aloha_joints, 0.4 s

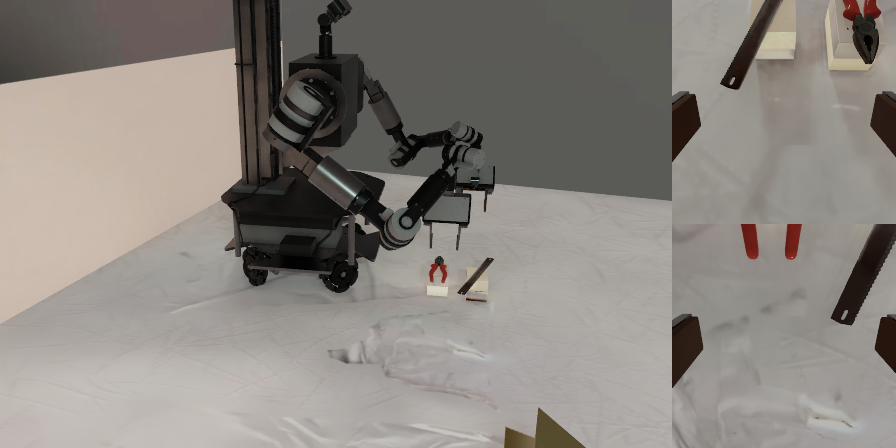R joints 145 -84 -132 -87 45 123 -38, 482 -196 216, 0 0 -100, 100 0 0, 74. L joints -117 -73 135 -99 -61 71 41, 578 162 225, 1 -71 -70, -100 -1 0, 74. Torso joints 34. Base. Camera 481 -2043 947, -17 92 -34, 98 18 0
[-2.048, -1.282, 2.365, -1.733, -1.070, 1.241, 0.722, 1.00, 2.534, -1.466, -2.304, -1.523, 0.786, 2.147, -0.670, 1.00, 0.034, 0.000, 0.000, 0.000]

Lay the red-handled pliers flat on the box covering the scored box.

[-2.048, -1.282, 2.365, -1.733, -1.070, 1.241, 0.722, 1.00, 2.536, -1.460, -2.301, -1.527, 0.789, 2.150, -0.671, 0.99, 0.034, 0.000, 0.000, 0.000]
